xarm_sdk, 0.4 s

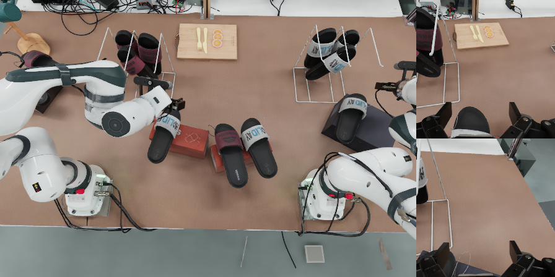R 369 -774 246, 54 -33 -77, -23 -94 24, 89. L 275 135 289, 62 -26 -74, -25 -96 13, 89. Camera -167 -11 1108, 33 0 -95, 1 -100 1
right.set_servo_cartesian([369.0, -774.3, 245.6, 162.9, -36.1, -3.5])
right.set_gripper_position(849)
left.set_servo_cartesian([275.1, 135.0, 288.6, 170.4, -41.3, -8.2])
left.set_gripper_position(846)

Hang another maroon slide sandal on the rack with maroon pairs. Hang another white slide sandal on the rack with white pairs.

right.set_servo_cartesian([357.0, -775.2, 248.0, 173.1, -32.2, -29.4])
right.set_gripper_position(850)
left.set_servo_cartesian([254.8, 82.2, 269.6, 165.7, -27.0, 17.5])
left.set_gripper_position(850)
